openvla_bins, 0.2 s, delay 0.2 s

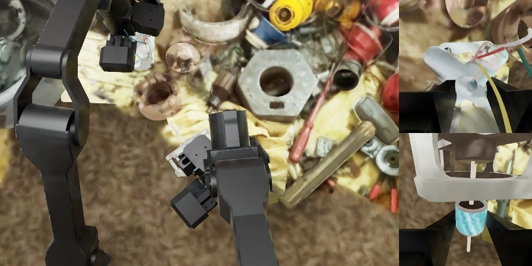R 28 94 703, -14 13 98, 76 -62 19, 39. L -149 -190 764, 2 24 97, -5 97 -24, 30. Camera 771, -1 -28 -96

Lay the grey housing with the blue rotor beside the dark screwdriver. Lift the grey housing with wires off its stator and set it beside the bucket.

128 134 141 127 128 124 0 130 131 141 129 128 128 0
